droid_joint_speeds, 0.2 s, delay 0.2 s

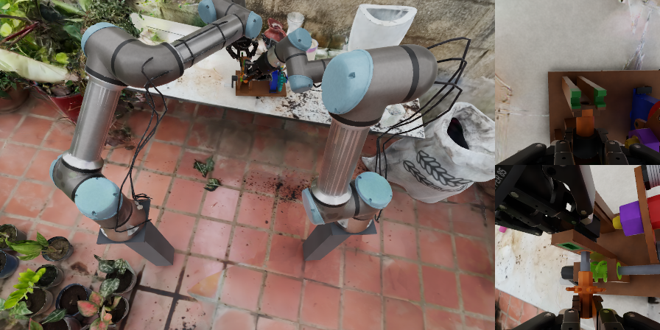R joints 100 -76 116 -155 -61 202, 540 -50 123, 28 54 -79, 0 -82 -57, 17. L joints 49 -46 54 -96 -103 -219, 634 -43 120, -17 -16 -97, -2 -99 16, 29. Camera -341 3 944, 49 -4 -87, -4 -100 2

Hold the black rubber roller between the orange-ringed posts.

[-0.01, 0.01, -0.02, 0.01, 0.00, -0.01, 1.00, 0.00, 0.00, 0.00, 0.00, 0.00, 0.00, 1.00]
